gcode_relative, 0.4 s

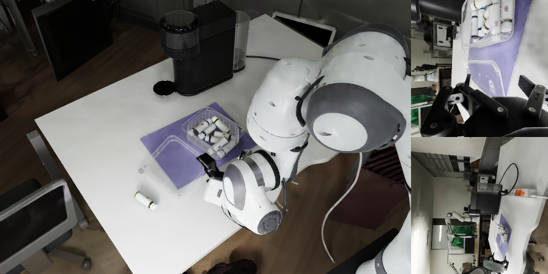R 533 200 56, 89 -1 -45, -44 -15 -88, 88. Camera -30 518 959, 56 -32 -76, -50 -87 0

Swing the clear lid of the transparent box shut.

G91 G1 X11.5 Y2.4 Z0.1 A0.0 B0.0 C0.0 S87.9
